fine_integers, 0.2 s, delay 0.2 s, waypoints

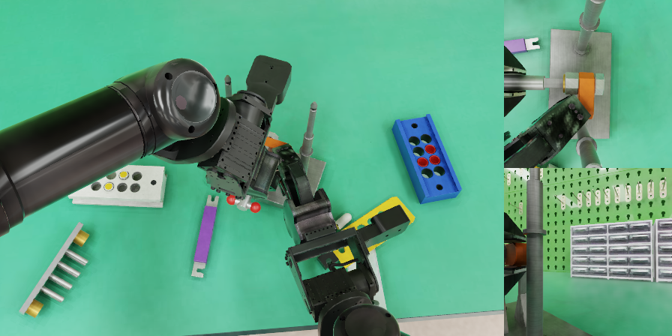R 555 -13 99, 96 28 0, 0 0 -100, 24. L 507 38 108, 20 -8 -98, -39 -92 -1, 15. Camera 150 52 831, 47 -2 -88, -5 -100 0
55463,-1310,9947,-13354,9974,-9929,2368,50678,3829,10756,30247,-6109,3338,1508

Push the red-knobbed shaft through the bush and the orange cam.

55462,-1340,9959,-13324,9889,-9932,0,51413,3495,10756,30278,-6087,3398,0
